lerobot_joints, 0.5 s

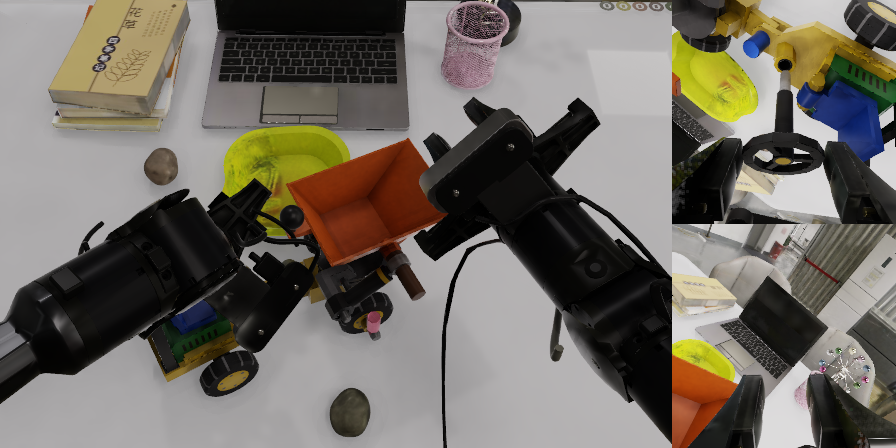R joints 17 72 -51 -18 -12 -13, 387 -146 298, 91 36 -18, 40 -74 54, 26. L joints -46 102 -85 31 64 69, 344 79 173, 51 9 -86, -68 65 -33, 51. Camera 6 -37 726, 56 -1 -83, -1 -100 0
{"right_j1.pos": 17.3, "right_j2.pos": 72.1, "right_j3.pos": -50.9, "right_j4.pos": -18.0, "right_j5.pos": -12.4, "right_j6.pos": -12.7, "right_grip.pos": 29, "left_j1.pos": -46.3, "left_j2.pos": 102.3, "left_j3.pos": -85.0, "left_j4.pos": 31.1, "left_j5.pos": 64.0, "left_j6.pos": 69.3, "left_grip.pos": 57}

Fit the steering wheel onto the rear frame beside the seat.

{"right_j1.pos": 17.3, "right_j2.pos": 72.1, "right_j3.pos": -50.9, "right_j4.pos": -18.0, "right_j5.pos": -12.4, "right_j6.pos": -12.7, "right_grip.pos": 29, "left_j1.pos": -46.1, "left_j2.pos": 103.4, "left_j3.pos": -85.2, "left_j4.pos": 30.7, "left_j5.pos": 63.1, "left_j6.pos": 69.7, "left_grip.pos": 12}
